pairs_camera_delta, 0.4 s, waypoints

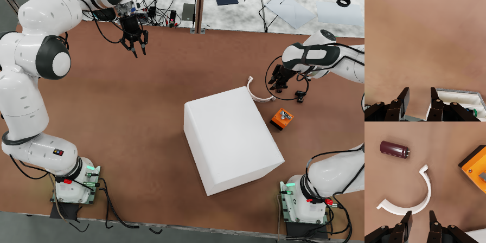R 456 -183 1195, -25 41 88, 4 91 -41, 31. L -201 -322 1117, 22 78 58, 89 -41 20, 38. Camera 1134, 1 -43 -90

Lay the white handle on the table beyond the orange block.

R: position x=+11 y=+3 z=-20 rotation rx=-1.5 ry=+1.8 rz=-1.0 grip=+1 | L: position x=+0 y=+1 z=+0 rotation rx=+0.1 ry=+0.0 rz=+0.4 grip=-1
